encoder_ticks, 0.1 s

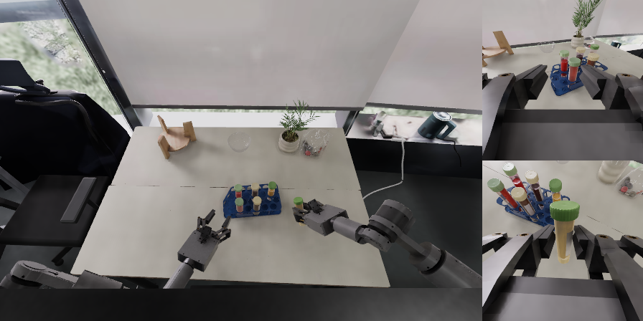R joints 98 -76 -117 -105 4 64 25, 477 -202 158, 58 25 -77, 44 -90 4, 27. L joints 75 86 3 -70 62 74 -118, 451 93 151, 86 -36 -36, -38 -92 0, 52. Torso joints 147. Base. Camera 108 0 945, 60 2 -80, 0 -100 -2
3168,1178,721,854,2096,2777,2336,27,2904,3031,2082,1249,2749,2887,703,52,147,0,0,2048

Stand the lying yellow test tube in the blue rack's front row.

3114,1137,702,848,1966,2678,2408,13,2904,3031,2082,1249,2749,2887,703,52,147,0,0,2048
